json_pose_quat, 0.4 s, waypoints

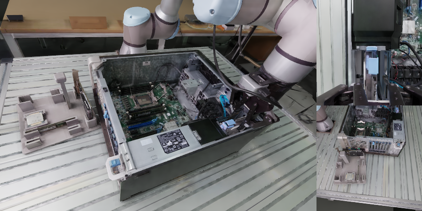R 601 105 162, 0 0 -100, -100 0 0, 34. Camera 744 -279 491, -57 40 -72, 40 90 18
{"arm": {"position": [0.601, 0.105, 0.162], "rotation": [0.002, 0.708, -0.706, 0.001], "gripper": 0.034}}

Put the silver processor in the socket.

{"arm": {"position": [0.601, 0.105, 0.177], "rotation": [0.001, 0.708, -0.706, 0.002], "gripper": 0.032}}
